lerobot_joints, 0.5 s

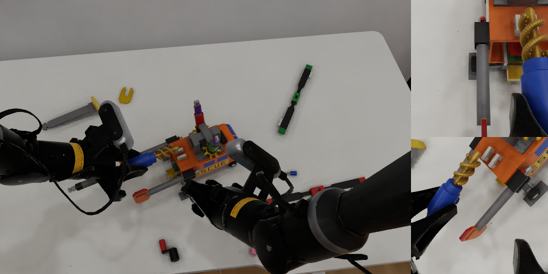R joints 63 115 -39 48 -30 42, 239 -1 153, 55 36 -75, -33 -73 -59, 27. L joints -11 125 -47 72 -38 -16, 337 116 111, 24 -64 -73, -94 -33 -2, 26. Camera 19 24 718, 51 -6 -86, -11 -99 0
{"right_j1.pos": 62.8, "right_j2.pos": 115.0, "right_j3.pos": -38.6, "right_j4.pos": 47.5, "right_j5.pos": -29.8, "right_j6.pos": 42.3, "right_grip.pos": 27, "left_j1.pos": -10.6, "left_j2.pos": 125.0, "left_j3.pos": -47.1, "left_j4.pos": 72.5, "left_j5.pos": -37.7, "left_j6.pos": -15.9, "left_grip.pos": 26}

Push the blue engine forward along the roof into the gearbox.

{"right_j1.pos": 62.8, "right_j2.pos": 115.0, "right_j3.pos": -38.6, "right_j4.pos": 47.5, "right_j5.pos": -29.8, "right_j6.pos": 42.3, "right_grip.pos": 26, "left_j1.pos": -12.5, "left_j2.pos": 127.8, "left_j3.pos": -49.4, "left_j4.pos": 71.3, "left_j5.pos": -39.2, "left_j6.pos": -16.7, "left_grip.pos": 14}
